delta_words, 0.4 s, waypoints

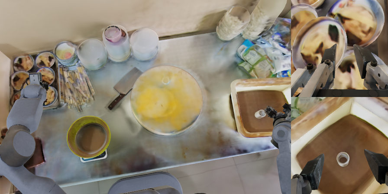R 645 1067 293, 37 77 53, 82 0 -57, 66. L -594 1168 478, -34 79 51, 94 29 18, 27. Camera 1280, 0 95 32, 100 0 0

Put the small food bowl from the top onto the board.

R right 0 tipaway 0 open 1 L left 8 down 28 away 15 tipaway 0 close 3
